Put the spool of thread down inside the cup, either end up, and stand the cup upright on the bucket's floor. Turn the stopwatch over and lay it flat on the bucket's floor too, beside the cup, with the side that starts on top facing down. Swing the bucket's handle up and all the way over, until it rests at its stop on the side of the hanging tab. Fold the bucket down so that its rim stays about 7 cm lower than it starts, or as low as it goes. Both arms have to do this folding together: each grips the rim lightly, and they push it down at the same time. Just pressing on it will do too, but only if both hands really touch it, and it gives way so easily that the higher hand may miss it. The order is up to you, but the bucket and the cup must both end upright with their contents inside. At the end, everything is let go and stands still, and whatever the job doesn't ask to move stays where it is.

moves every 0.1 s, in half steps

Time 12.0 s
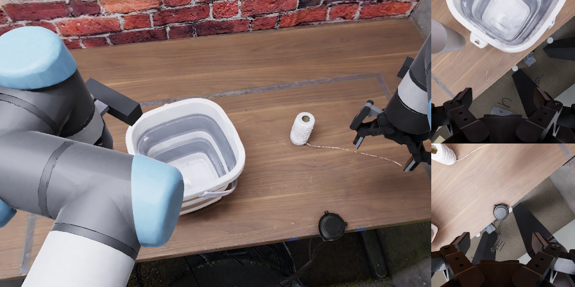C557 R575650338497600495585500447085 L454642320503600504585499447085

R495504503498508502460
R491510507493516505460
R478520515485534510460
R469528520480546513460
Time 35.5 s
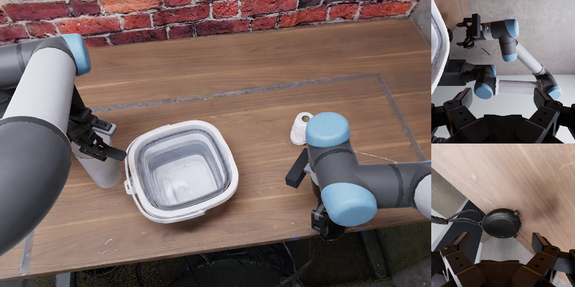C557 R567707332525595484556499583085 L455647343594500465500400500085

L498502502
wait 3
R500506498
R503512496498500500500
R507526495
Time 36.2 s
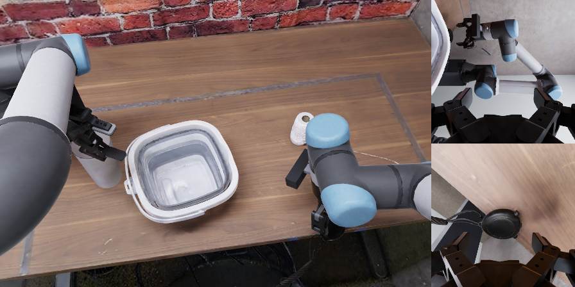C557 R567708332525595483556500583085 L454647343594500465500400500085

R509534493498502500500
R509540491
R509540491500504500500
R509536491
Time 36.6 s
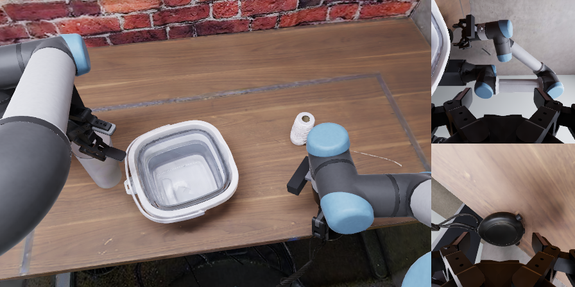C557 R569715331525595483557500582085 L454647343594500465500400500085

R507530493
R505520495
R503516494
R503510496
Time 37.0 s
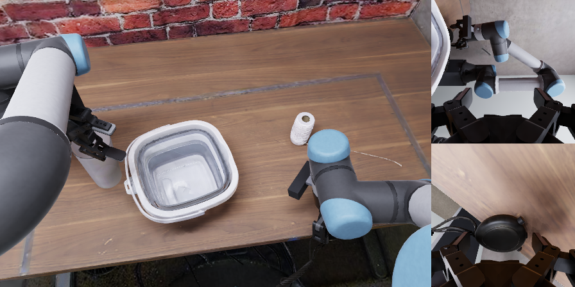C557 R570718330525595483557500582085 L454647343594500465500400500085

R501506496
R500504498
hold
hold
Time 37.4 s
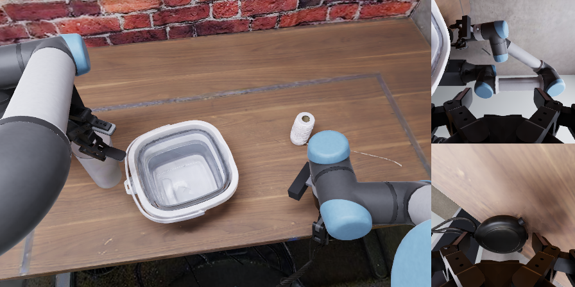C557 R570719330525595483558500582085 L454647343594500465500400500085

hold
hold
R500500500498500500477
R500500500500500500477
R500500500500500500478
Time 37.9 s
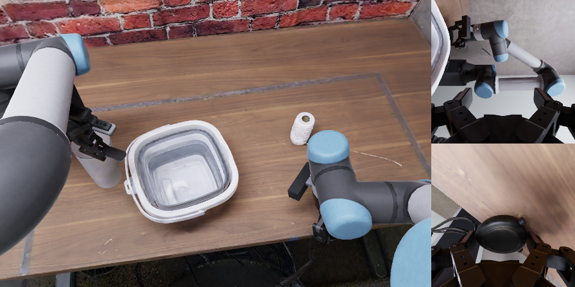C557 R570718330525595482558500582069 L454647343594500465500400500085

R500500500500500500493
R500498500500500500493
R500498502500500500493
R500500500
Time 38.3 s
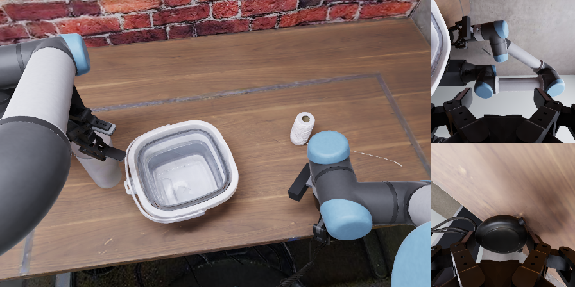C557 R570718329525595482558500582069 L454647343594500465500400500085

R500500500
hold
hold
hold
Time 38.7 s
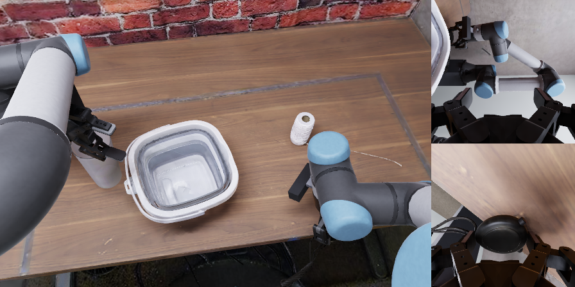C557 R570718329525595482558500582069 L454647343594500465500400500085

hold
R500496502 L502500500
R497492504 L504500499
R493478507 L515500496
R491466509 L523500491
R476448513504500503490 L536498487
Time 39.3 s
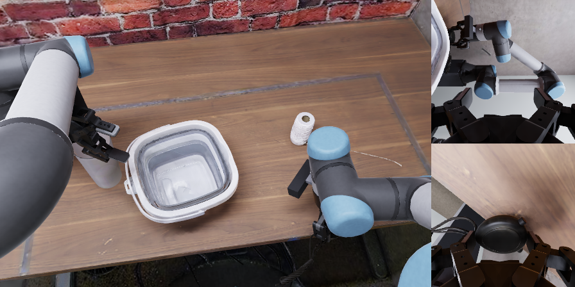C557 R569714330525595482558500582069 L457648342594500465500400500085

R464436515509502507490 L541498483
R435426515522504517490 L538496485
R415422515531508524490 L532498488
R387420513542508536490 L519498493
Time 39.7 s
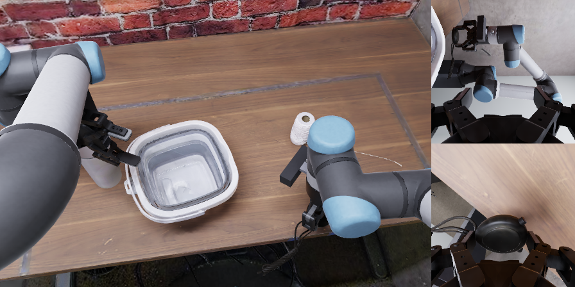C557 R557702332514599495561496579069 L462648340594500465500400500085

R373420511546508545490 L513498494
R365418510548504551490 L506496497
R365418510545502553490 L506496497
R364416508543496554490 L505496497
